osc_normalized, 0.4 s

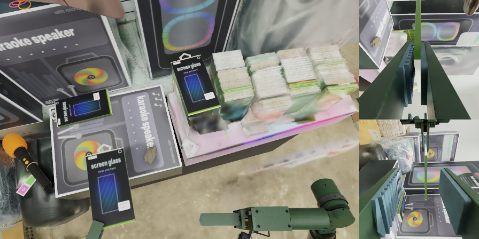R 493 -168 137, 25 97 -4, 5 3 100, 36. L 536 60 147, 85 -53 -1, 1 -1 100, 6. Base. Camera 526 -116 713, 33 -9 -94, -26 -97 0

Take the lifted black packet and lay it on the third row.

[-0.131, -0.029, 0.065, 0.056, -0.059, 0.113, 0.17, 0.000, 0.000, 0.000, 0.000, 0.000, 0.000, 1.00, 0.000, 0.000, 0.000]
